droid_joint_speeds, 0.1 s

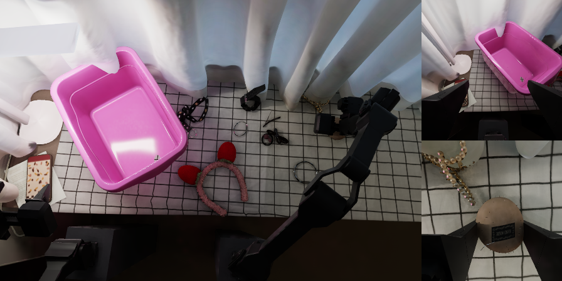R joints -37 138 115 -55 -8 -32, 428 -518 20, 26 -2 -97, -7 -100 0, 50. L joints 2 45 85 -84 1 1, 153 231 339, 73 1 -68, 1 -100 0, 86. Camera 121 -125 859, 28 1 -96, 6 -100 0

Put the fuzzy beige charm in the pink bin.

[0.02, -0.13, -0.04, -0.09, -0.02, -0.06, 0.90, 0.00, 0.00, 0.00, 0.00, 0.00, 0.00, 0.00]
